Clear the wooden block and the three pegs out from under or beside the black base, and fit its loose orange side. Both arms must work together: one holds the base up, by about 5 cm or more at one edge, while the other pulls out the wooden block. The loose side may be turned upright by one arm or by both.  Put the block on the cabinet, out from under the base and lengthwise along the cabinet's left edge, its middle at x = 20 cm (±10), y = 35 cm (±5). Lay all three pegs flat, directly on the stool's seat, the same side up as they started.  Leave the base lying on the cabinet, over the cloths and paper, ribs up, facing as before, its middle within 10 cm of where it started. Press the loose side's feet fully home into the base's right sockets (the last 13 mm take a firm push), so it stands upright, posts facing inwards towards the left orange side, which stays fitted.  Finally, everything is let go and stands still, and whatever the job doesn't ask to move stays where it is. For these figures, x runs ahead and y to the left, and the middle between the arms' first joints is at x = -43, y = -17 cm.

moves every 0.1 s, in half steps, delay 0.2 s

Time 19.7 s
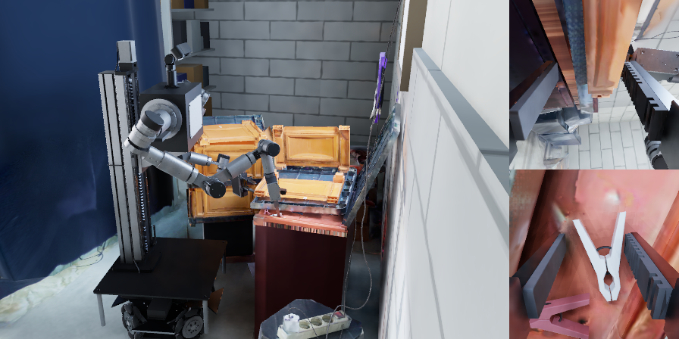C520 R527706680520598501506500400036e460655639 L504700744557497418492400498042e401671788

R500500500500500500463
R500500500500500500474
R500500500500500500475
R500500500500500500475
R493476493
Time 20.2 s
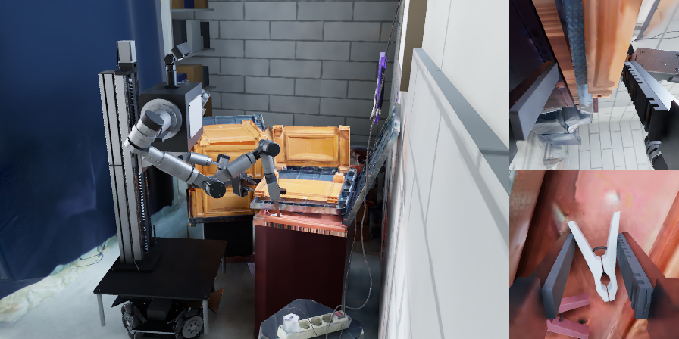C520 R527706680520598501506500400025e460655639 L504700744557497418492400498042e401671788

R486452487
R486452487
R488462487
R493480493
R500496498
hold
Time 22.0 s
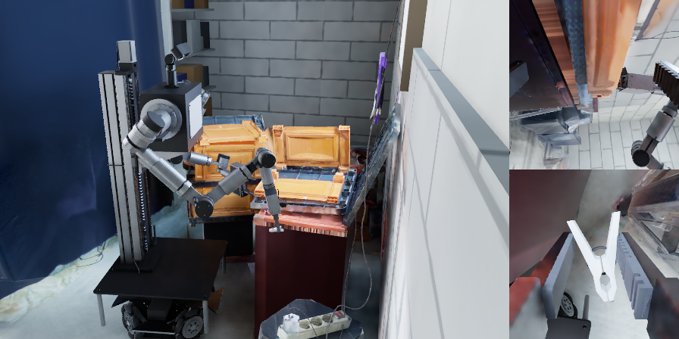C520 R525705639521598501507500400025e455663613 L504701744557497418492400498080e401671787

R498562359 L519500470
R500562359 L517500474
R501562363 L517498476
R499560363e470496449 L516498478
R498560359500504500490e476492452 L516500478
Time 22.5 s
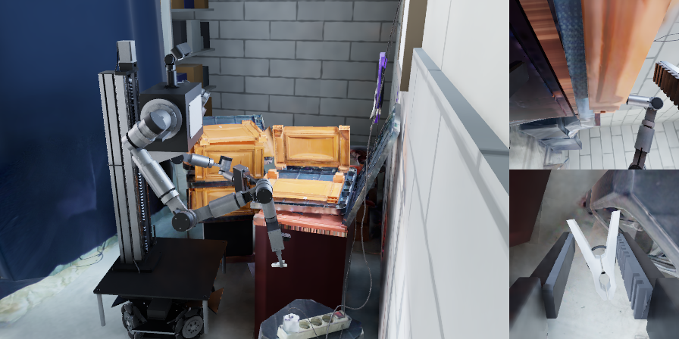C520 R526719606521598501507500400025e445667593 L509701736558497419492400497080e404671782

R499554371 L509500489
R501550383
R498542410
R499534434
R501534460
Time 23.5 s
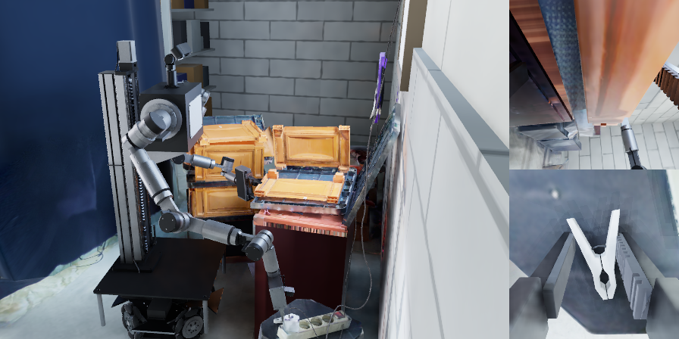C520 R525745560521598501505500400025e442662578 L511700732558497418492400498080e406671780

hold
hold
R500500500500500500514 L500500500500498500460
R500500500500500500513 L500500500500498500460
R500500500500500500510 L500500500500500500460
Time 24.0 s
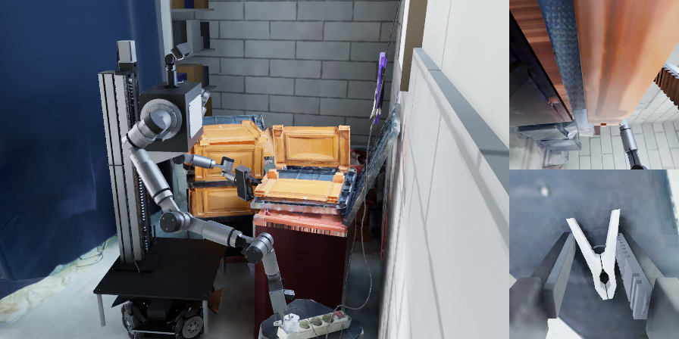C520 R525747559521598501505500400026e442661578 L511700732558497419492400498075e406671780

L500500500500500500460
L500500500500500500460
L500500500500500500460
L500500500500500500460
L500500500500500500460
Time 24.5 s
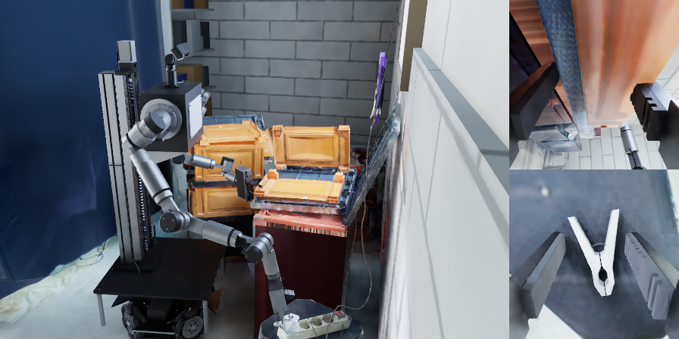C520 R525747559521598501505500400037e442662578 L512701732558497419492400497041e406671780

R504484520504494496500
R507466542505488491500
R515444575508482485500
R517428601510476481500
R519422615512470479500 L500480500503500506490
R521424616512470479500 L500462500503500512490
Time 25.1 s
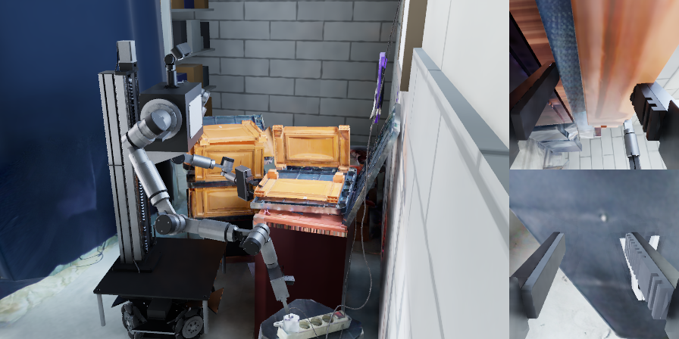C520 R528737571529595508516503401037e437664579 L512701732558497419492400497041e405671779

R522422620514470478500 L502452500503500512490
R520422621514470478500 L502450498506500513490
R520424621514470478500 L502448498506500513490
R522426622513470476500 L504448498504500514490
R522430626513470476500 L506448497506500513490
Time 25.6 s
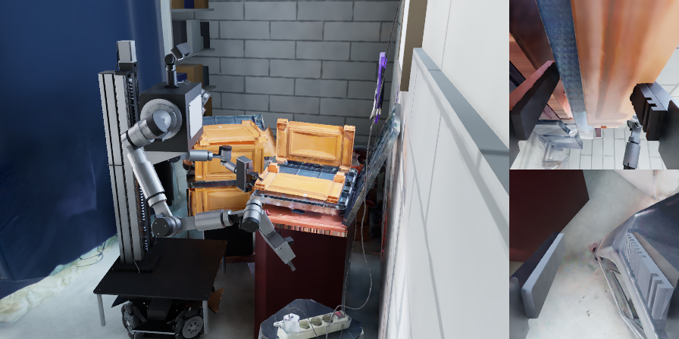C520 R534716603543585529544508411037e434668584 L512691733558508419503400493040e402669776

R521436630514468478500 L508448497506500513490
R523448630514468478500 L510452497504500514490
R523452634513468476500 L510450497504500514490
R522466636516468478500 L510456497503500512490
R522478642516468480500 L510462497503500508490e524508499
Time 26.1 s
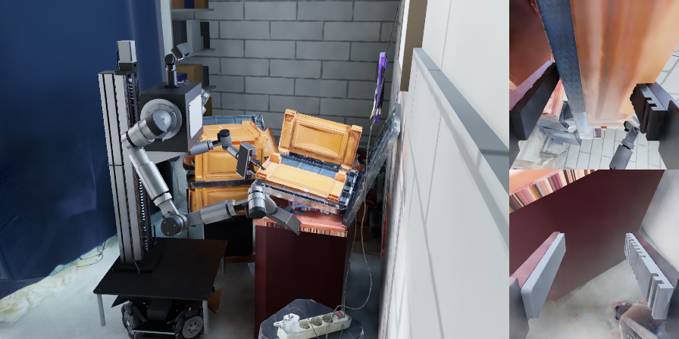C520 R540699638548570553570506429037e438669594 L514677732556519420517402489040e404668770

R518494621514474482500 L504482498e508510515
R516504605512478485500 L500494498
R510508571509484491500
R507504545506490495500
R502502522 Le497504512
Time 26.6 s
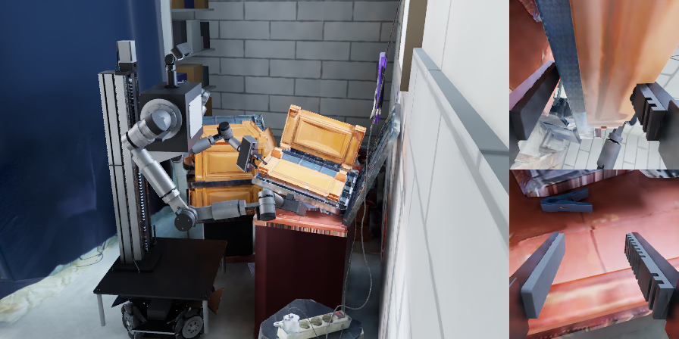C520 R545696669542555572586500449037e444670606 L515672731555523420522403487040e408669770

R501502506 Le497504512
hold
hold
hold
hold
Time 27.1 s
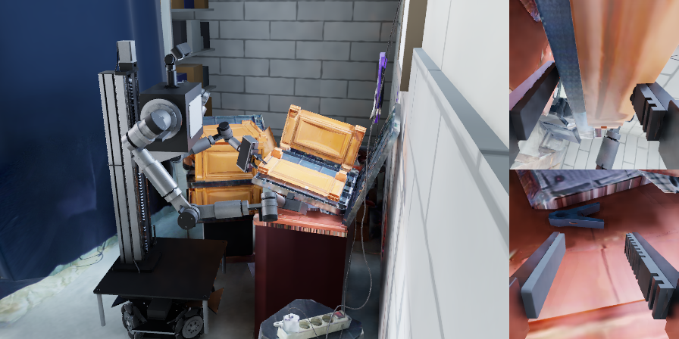C520 R546697673541553574588500452037e445669609 L515671731555523420522403487040e408670771

R498506516502506500532
R498510532504514498532
R495516541504516498522
R497518541504514500509
R500516534502508500500
R503514526500506500500
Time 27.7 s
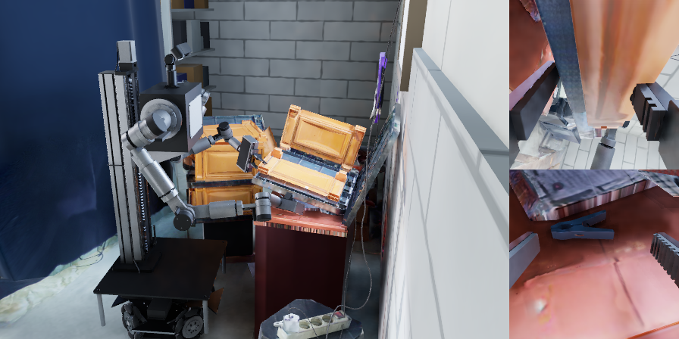C520 R546699680548551571583500444069e440672614 L515671731555523420522403487040e407670771

R508514521
R510516519
R512514515
R512512515
R505506509
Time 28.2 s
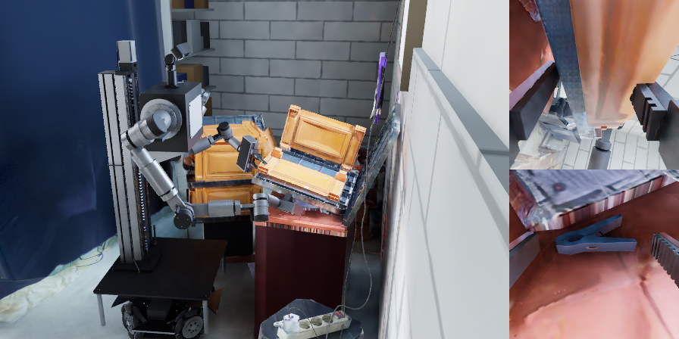C520 R547703686551550569580500441069e438672619 L515671731555523420522403487040e407670771

hold
hold
hold
R500500500502500500460
R500500500500500500460
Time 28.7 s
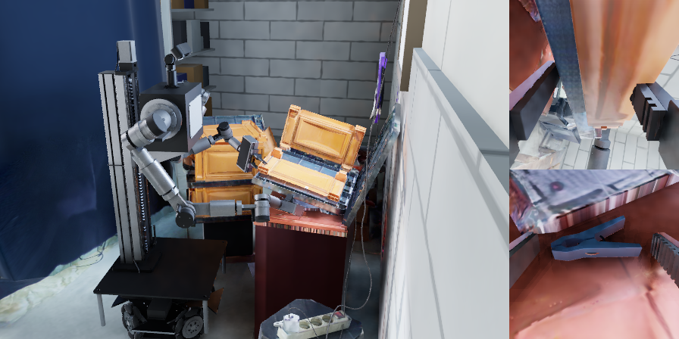C520 R548704688551551569580500441069e439672620 L515671731555523420522403487040e407670771

R500500500500500500460
R500500500500500500460
R500500500500500500460
R500500500500500500460
hold
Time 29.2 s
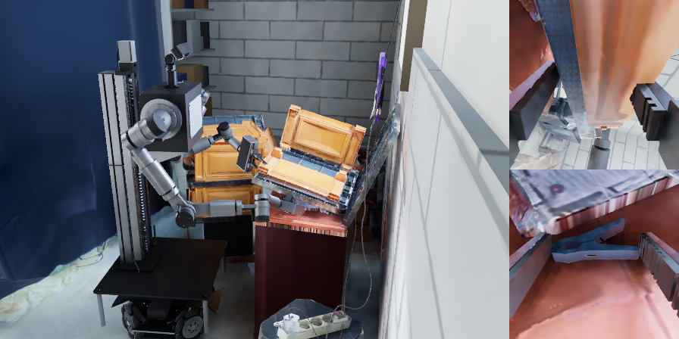C520 R549704688551550570581500441053e439672620 L515671731555523420522403487040e407670771

hold
R488486483
R478470468
R469462457
R462462448
R469472457
R479480470
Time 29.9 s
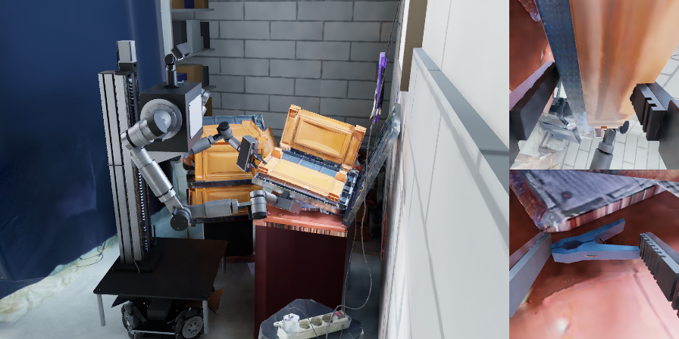C520 R543697681551550570581500441053e436673616 L515671731555523420522403487040e407670771

R490490485
R498498496
hold
hold
R499500474500504500490
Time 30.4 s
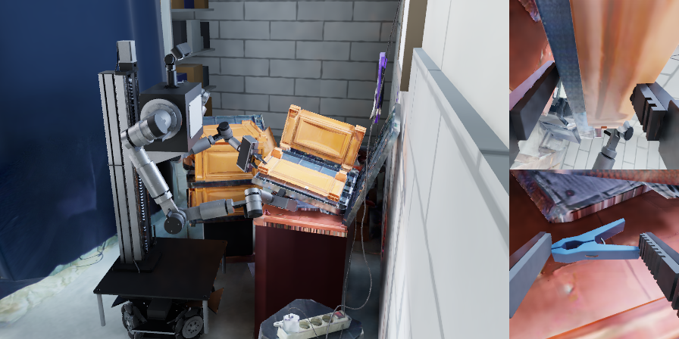C520 R540693676551550570581500441053e432674611 L515671731555523420522403487040e407670771

R498502446500508500490
R497510406500516500490
R494516376500522500490
R493538370500524500490 L496518502500500496490
R494554378500524500490 L492538503497500490490e464500534
R494560378500524500490 L490548503496500486490e460498539
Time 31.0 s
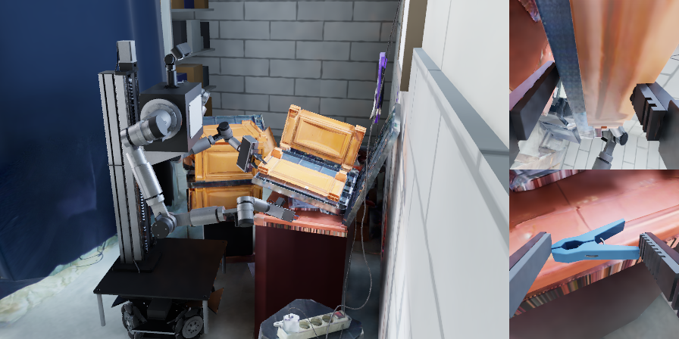C520 R539696654560550563572500431053e424676604 L515672731555522420521403488040e407670772

R494564378500524500490 L490552503494500487490
R494566378500524500490 L490552503494500487490
R494566378500524500490 L490552503495500489490
R494564378502524502490 L492550503495500489490
R493564382502524502490 L494550503494500487490
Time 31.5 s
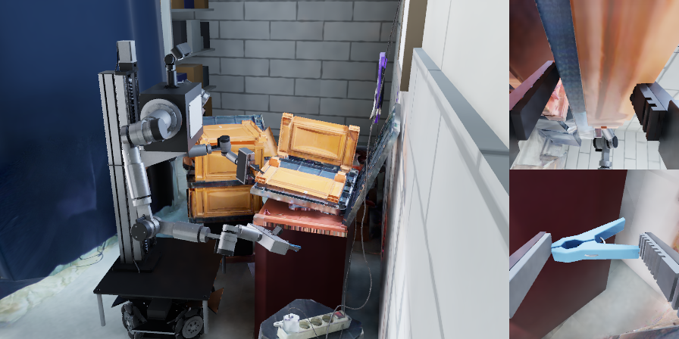C520 R538713621573549548555500416053e412676598 L512685732557512419509401491040e400669780

R494564380500524500490 L498548502494498487490
R495562382500524500490 L500542502497498488490
R496554394500522500490 L500532502497500492490
R497550406500518500490 L500522502497500494490
R498540430502512500490 L500520500497500494490
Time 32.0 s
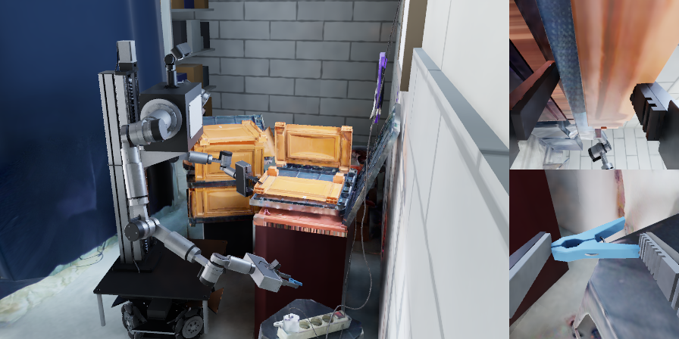C520 R536729592581550532537500407053e410675595 L511696732559503419497400495040e400671784

R499532454502508500490 L500518500498500496490
R499532474 L500510500
R502530484
R503528488
R501526490
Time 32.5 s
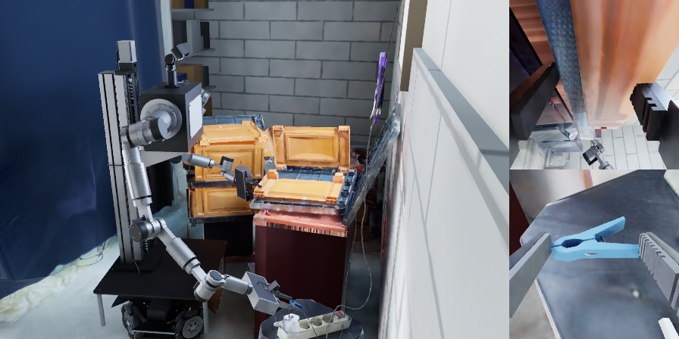C520 R535741575583550524527501404053e416674593 L511701732559498419492400497040e403672785

R501514494
hold
hold
hold
hold
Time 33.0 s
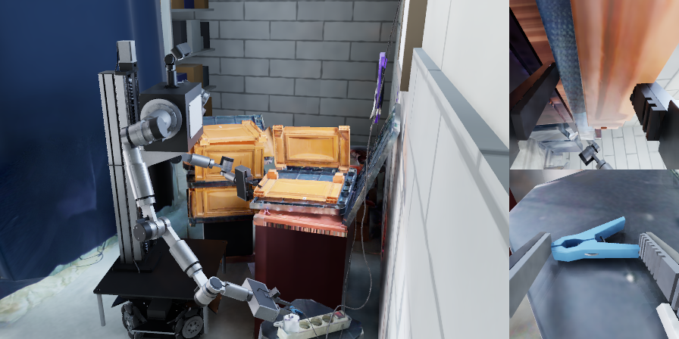C520 R535745574584550524527501404053e420673592 L511701732559498419492400497040e403672785

R500500500500502500514 L500500500500500500536
R500500500500502500511 L500500500500500500536
R500500500500500500508 L500500500500500498531
L500500500500500498518
L500500500500500500505
hold
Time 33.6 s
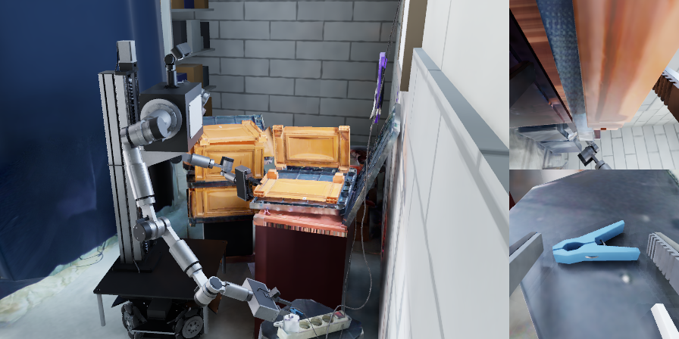C520 R535745573584549523527500404064e420673592 L511701732559498419493400497073e403672785

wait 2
R496480521496490502500 L483496506509502487500
R495462541494480503500 L463492514517502474500
R486444574489470507500 L442488521526504461500
R481428599483464512500 L430482522535504450500
R475426614479460514500 L432480520538504445500
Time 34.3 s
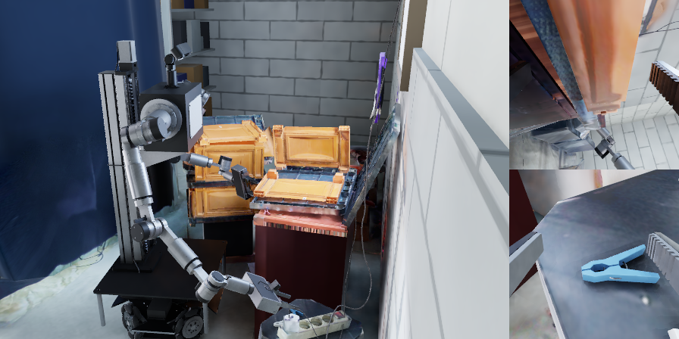C520 R535739580580552530536498407064e417673591 L507699734557497418478403488075e400671786

R473428616478460517500 L439478515538506447500
R473428618476462517500 L454474505540506447500
R475428618476462517500 L464474498540504445500
R475434620476462517500 L477472493540506447500e481484478
R477434617476464515500 L490472487543508451500e491490475
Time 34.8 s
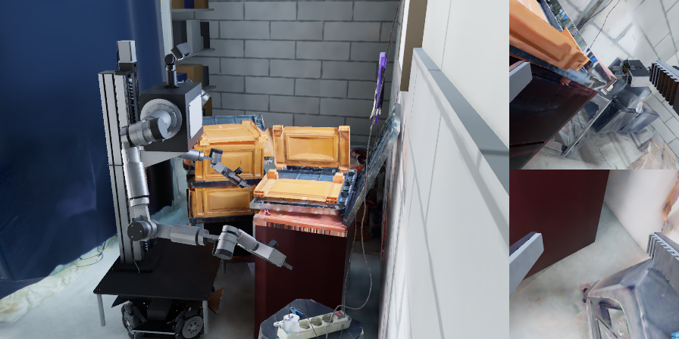C520 R528719611557569544567491427064e415672586 L492693738552500415433438459075e390666787

R478438621476464515500 L506478483547514454500
R478440627476464515500 L518482484550520460500
R480446627476464515500 L529494487553528470500
R481450631474462515500 L539500488556536478500
R481458633476464515500 L547504493557536487500
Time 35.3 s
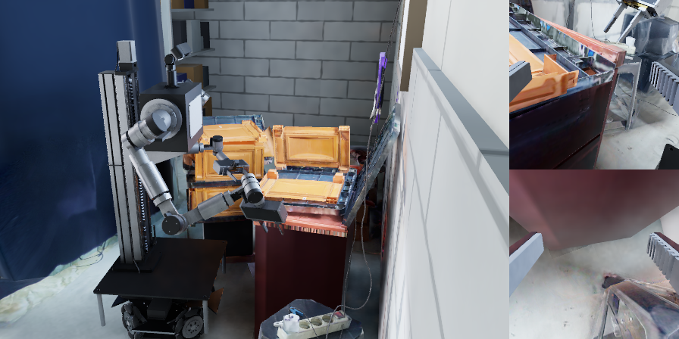C520 R521703644529586541589490456064e439668593 L492687734542517411411491456075e393667786

R481464637476462515500 L552506498560536493500
R483474619477468513500 L549502505562534495500
R487482602479472510500 L545498509562532495500
R490490572487480508500 L540492516564528495500
R495494545492488503500e510478555 L534488518564524495500
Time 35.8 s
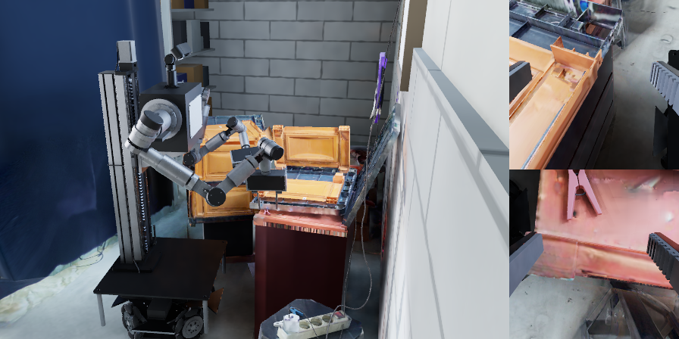C520 R516695677505596526599497488064e466655617 L502688732515562423401513491075e432677794

R499498522496494500500e500492536 L531486521566524495500e654444458
R497498508 L529482521566522497500e635432446
L524480517560518495500
L520480518552516494500
L514486515536510498500
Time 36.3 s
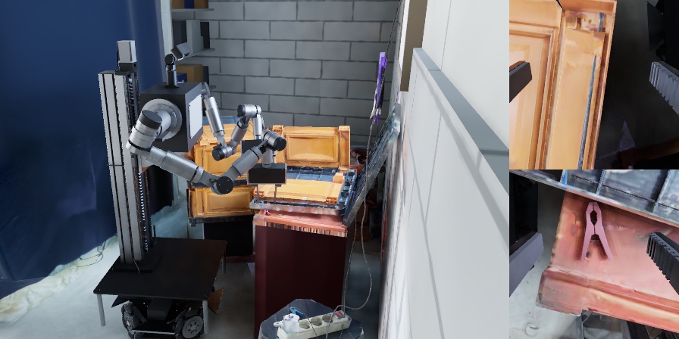C520 R515694686501598521600499497064e469650628 L510686737504595470403511522075e472666788

L509490507524506499500
Re493502513 L504494502510504499500
Re495502513 Le509494505
hold
hold
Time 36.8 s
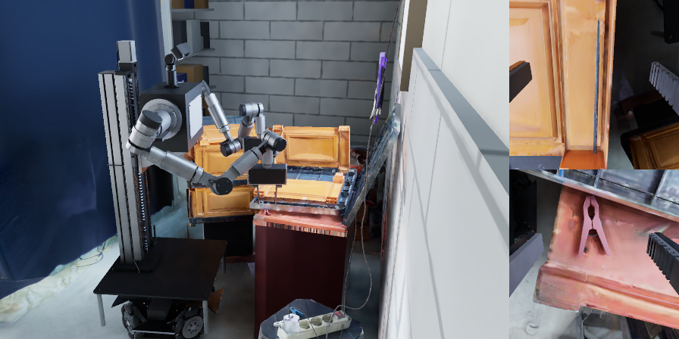C520 R515694685501598521600499497064e469650628 L512684740504600495405505531075e483657781

hold
hold
hold
hold
hold
